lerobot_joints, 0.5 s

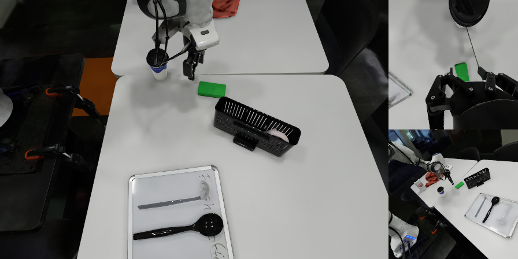R joints 31 47 -16 -104 24 147 25, 614 174 101, 0 2 -100, 45 89 2, 78. Camera 584 -340 666, 2 45 -89, 100 -6 -1
{"j1.pos": 31.4, "j2.pos": 46.8, "j3.pos": -16.0, "j4.pos": -103.9, "j5.pos": 23.6, "j6.pos": 146.6, "j7.pos": 25.4, "grip.pos": 88}

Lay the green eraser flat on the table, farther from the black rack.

{"j1.pos": 25.3, "j2.pos": 60.2, "j3.pos": -13.8, "j4.pos": -86.6, "j5.pos": 19.9, "j6.pos": 143.3, "j7.pos": 16.3, "grip.pos": 89}
